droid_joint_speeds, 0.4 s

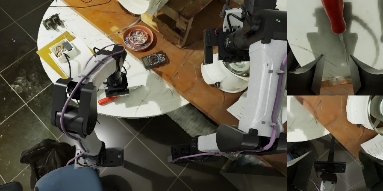R joints -10 87 111 -88 -6 -10, 279 -247 307, 46 2 -89, 3 -100 -1, 87. L joints -16 103 71 -62 0 -115, 293 91 53, -7 2 -100, 99 15 -7, 47. Camera -44 24 798, 38 -2 -92, -5 -100 0

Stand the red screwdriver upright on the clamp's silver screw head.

[0.00, 0.00, 0.00, 0.00, 0.00, 0.00, 0.00, 0.00, 0.09, -0.17, 0.26, 0.01, 0.01, 0.46]
